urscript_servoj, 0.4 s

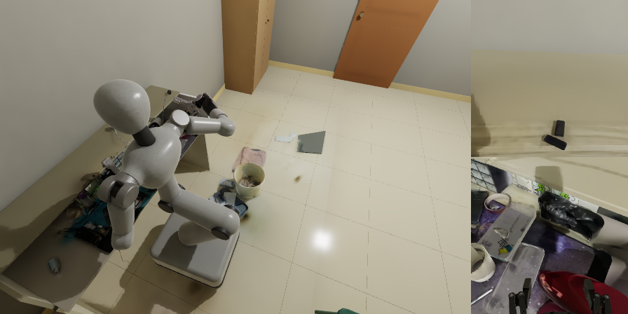R joints -55 43 60 -90 33 8 68, 257 -537 159, 71 38 -59, 48 -88 1, 69. L joints -11 15 60 -96 -31 2 55, 458 7 103, 97 -7 -24, -6 -100 7, 42. Camera -610 515 1236, 24 -61 -75, -93 -36 0
servoj([-0.9629, 0.7450, 1.0441, -1.5741, 0.5687, 0.1420, 1.1802]) # right
rq_move(0) # right
servoj([-0.1975, 0.2687, 1.0464, -1.6683, -0.5385, 0.0355, 0.9542]) # left
rq_move(101) # left

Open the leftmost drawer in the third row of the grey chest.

servoj([-0.2055, 0.2647, 1.0435, -1.6615, -0.5414, 0.0433, 0.9512]) # left
rq_move(170) # left
